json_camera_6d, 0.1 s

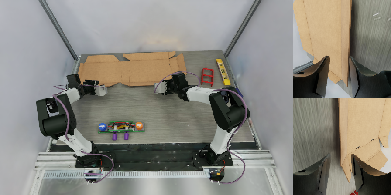R 142 -83 970, -43 -21 88, -3 -97 -24, 37. L -332 -80 965, 39 -26 88, 3 96 28, 37. Camera 853, -2 -50 -87
{"right": {"position": [0.142, -0.083, 0.970], "rotation": [-0.900, 0.132, -0.414, -0.030, -0.969, -0.244], "gripper": 0.037}, "left": {"position": [-0.332, -0.080, 0.965], "rotation": [0.920, 0.083, -0.383, 0.029, 0.961, 0.276], "gripper": 0.037}}

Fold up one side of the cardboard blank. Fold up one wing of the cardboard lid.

{"right": {"position": [0.140, -0.091, 0.993], "rotation": [-0.903, 0.145, -0.405, -0.039, -0.965, -0.258], "gripper": 0.036}, "left": {"position": [-0.329, -0.075, 0.990], "rotation": [0.915, 0.067, -0.399, 0.042, 0.965, 0.257], "gripper": 0.036}}
